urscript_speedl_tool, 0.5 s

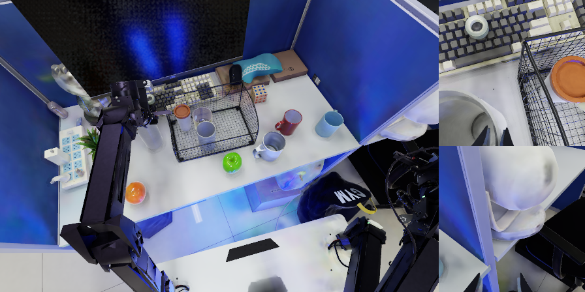R 551 495 233, 52 31 80, 84 -1 -55, 24. L -233 573 417, -4 76 64, 100 -1 7, 8. Camera 773, 0 89 46, 100 0 0

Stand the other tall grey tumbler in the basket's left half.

speedl(in_tool([0.000, 0.000, 0.000, 0.00, 0.00, 0.00]), a=5) # right
rq_move(187) # right
speedl(in_tool([0.003, 0.002, -0.001, 0.01, 0.00, 0.00]), a=5) # left
rq_move(255) # left
